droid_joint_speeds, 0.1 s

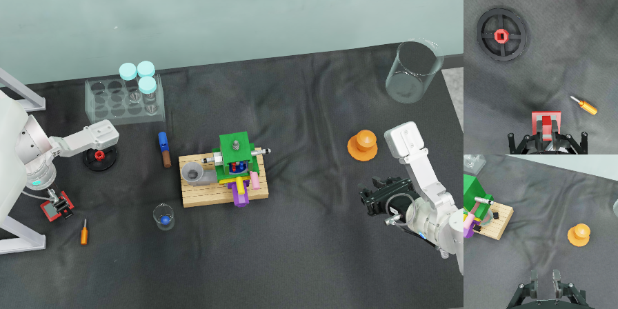R joints 50 76 -65 -125 96 35 -32, 444 -210 173, 66 26 -71, 37 -93 0, 21. L joints -93 40 127 -59 -48 38 -53, 523 352 63, 6 3 -100, -86 -51 -7, 11. Camera 86 69 1083, 44 -5 -90, -11 -99 0

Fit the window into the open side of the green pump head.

[0.00, 0.00, 0.00, 0.00, 0.00, 0.00, 0.00, 0.70, -0.21, 0.61, -0.48, -1.19, -0.46, 0.81, 1.22, 1.00]
